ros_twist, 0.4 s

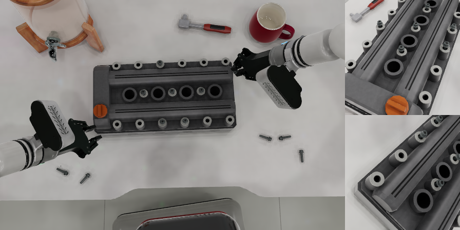R 424 -175 129, 17 44 -88, 69 58 42, 12. L 304 186 122, 26 -48 -84, -91 -41 -5, 22. Camera 160 12 972, 20 -2 -98, -10 -99 0

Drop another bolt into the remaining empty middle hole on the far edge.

right_twist: {linear: {x: 0.030, y: 0.107, z: 0.022}, angular: {x: 0.42, y: 0.24, z: -0.50}}
right_gripper: {position: 0.000}
left_twist: {linear: {x: -0.007, y: 0.103, z: -0.038}, angular: {x: 0.42, y: 0.17, z: -0.07}}
left_gripper: {position: 0.023}
